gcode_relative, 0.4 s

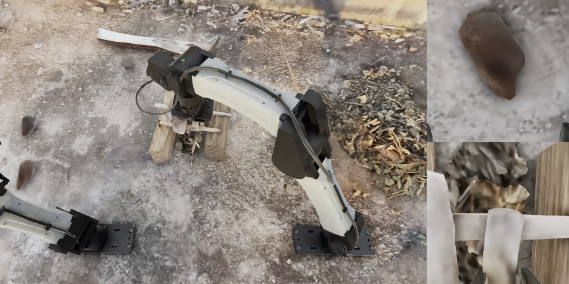R 312 51 112, 23 -2 -97, -13 -99 -1, 21. L 138 569 102, 22 -10 -97, -39 -92 0, 76. Camera -80 -6 711, 46 1 -89, 1 -100 -1

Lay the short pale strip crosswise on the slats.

T1 G91 G1 X-0.5 Y0.1 Z0.8 A-0.1 B-0.3 C0.1 S17.8
T2 G91 G1 X0.0 Y0.0 Z0.0 A0.0 B0.0 C0.0 S76.2
